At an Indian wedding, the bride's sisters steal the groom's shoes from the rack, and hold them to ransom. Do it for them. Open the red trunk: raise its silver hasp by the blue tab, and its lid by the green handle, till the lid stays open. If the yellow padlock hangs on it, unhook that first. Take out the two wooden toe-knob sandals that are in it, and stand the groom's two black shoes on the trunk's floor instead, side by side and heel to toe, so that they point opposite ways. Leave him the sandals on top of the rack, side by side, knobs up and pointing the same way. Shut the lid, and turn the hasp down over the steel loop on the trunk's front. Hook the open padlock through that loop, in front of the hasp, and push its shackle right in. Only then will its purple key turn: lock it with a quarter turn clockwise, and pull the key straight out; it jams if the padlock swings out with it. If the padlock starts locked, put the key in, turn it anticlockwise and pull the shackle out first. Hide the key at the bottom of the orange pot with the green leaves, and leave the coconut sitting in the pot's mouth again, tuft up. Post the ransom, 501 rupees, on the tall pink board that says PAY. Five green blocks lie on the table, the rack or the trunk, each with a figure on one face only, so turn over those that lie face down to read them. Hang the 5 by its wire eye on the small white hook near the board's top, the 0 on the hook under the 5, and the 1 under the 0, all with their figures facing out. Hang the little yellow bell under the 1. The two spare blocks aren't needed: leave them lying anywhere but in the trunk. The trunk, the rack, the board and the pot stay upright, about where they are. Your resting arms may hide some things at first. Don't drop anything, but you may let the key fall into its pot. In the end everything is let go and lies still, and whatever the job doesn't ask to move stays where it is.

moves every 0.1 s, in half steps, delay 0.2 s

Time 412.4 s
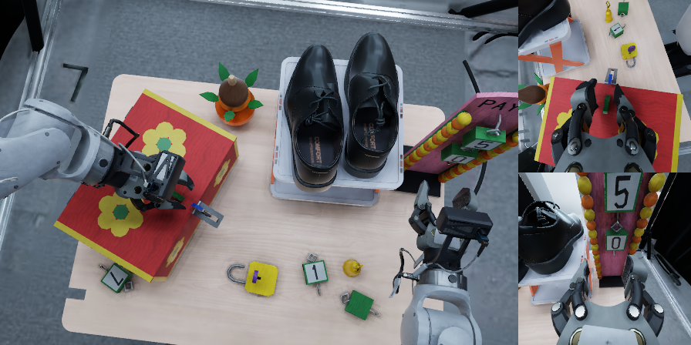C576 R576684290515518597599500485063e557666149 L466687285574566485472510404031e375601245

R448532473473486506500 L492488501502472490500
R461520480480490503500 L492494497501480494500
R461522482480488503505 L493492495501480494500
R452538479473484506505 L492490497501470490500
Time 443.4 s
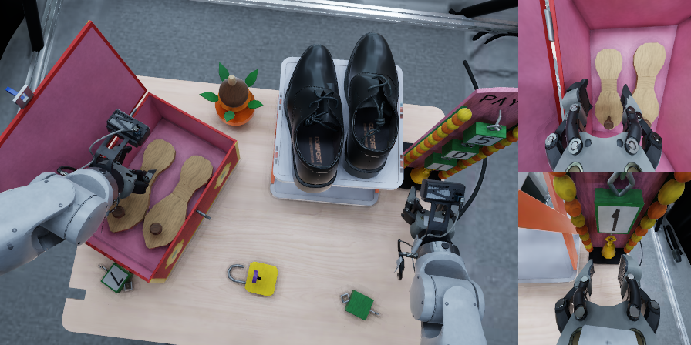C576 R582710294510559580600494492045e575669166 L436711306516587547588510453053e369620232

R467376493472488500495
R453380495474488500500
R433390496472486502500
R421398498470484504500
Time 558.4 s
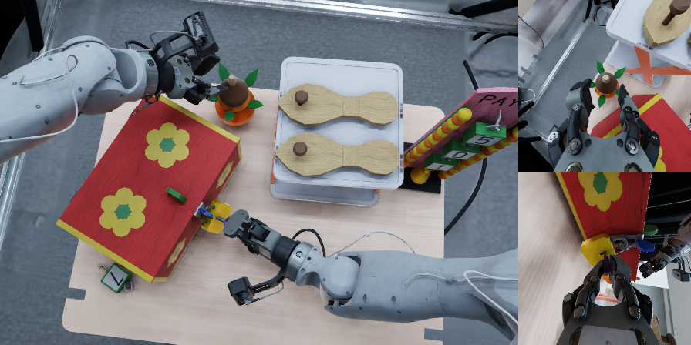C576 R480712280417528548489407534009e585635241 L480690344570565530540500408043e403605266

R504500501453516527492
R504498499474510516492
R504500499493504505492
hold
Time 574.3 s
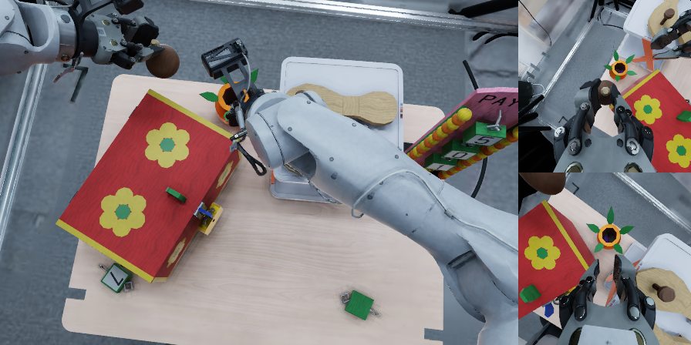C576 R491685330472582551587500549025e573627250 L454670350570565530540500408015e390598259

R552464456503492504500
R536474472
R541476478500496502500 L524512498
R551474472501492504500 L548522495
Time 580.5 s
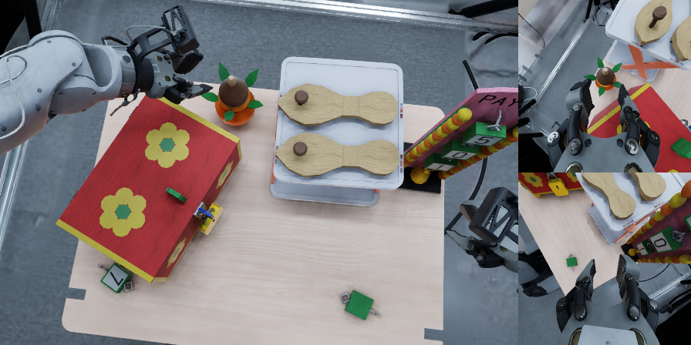C576 R576675273444572542559499581040e621602172 L473682340570565530540499408044e391604260

hold
hold
hold
hold
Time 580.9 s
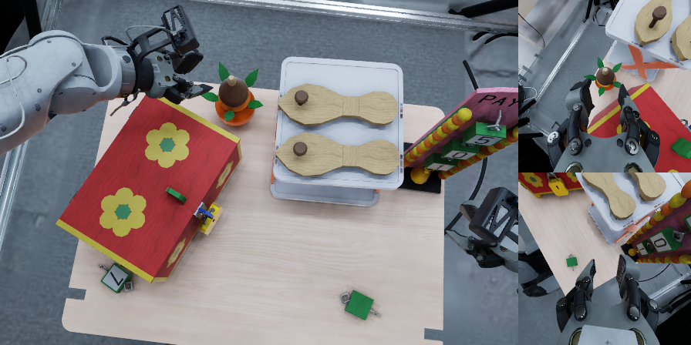C576 R576675273444572542559499581040e621602172 L473682340570565530540499408044e391604260

hold
hold
hold
hold
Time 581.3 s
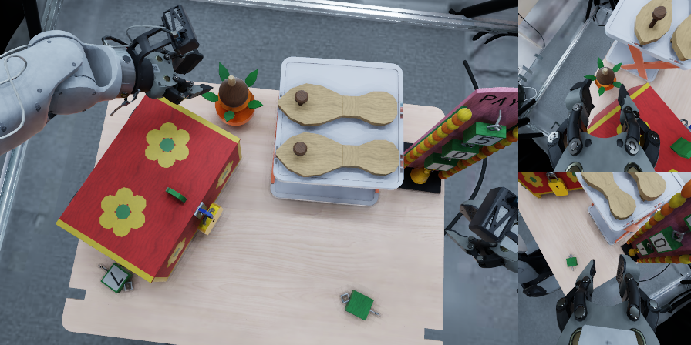C576 R576675273444572542559499581040e621602172 L473682340570565530540499408044e391604260

done
